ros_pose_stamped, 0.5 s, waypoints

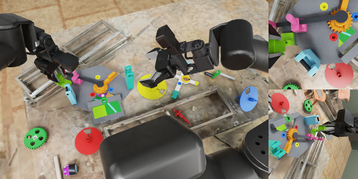R 387 -123 327, 45 69 -57, 84 -55 0, 106. L 534 167 239, 2 1 -100, -69 73 0, 24. Camera 12 44 877, 48 -18 -86, -35 -94 0
right_pose: {position: {x: 0.3871, y: -0.1232, z: 0.3266}, orientation: {x: -0.779, y: -0.423, z: -0.407, w: 0.219}}
right_gripper: {position: 0.1064}
left_pose: {position: {x: 0.5343, y: 0.1667, z: 0.2387}, orientation: {x: -0.370, y: 0.929, z: 0.001, w: 0.009}}
left_gripper: {position: 0.0240}

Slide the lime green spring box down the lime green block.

right_gripper: {position: 0.1066}
left_pose: {position: {x: 0.5490, y: 0.1551, z: 0.2325}, orientation: {x: -0.393, y: 0.920, z: 0.001, w: 0.009}}
left_gripper: {position: 0.0001}
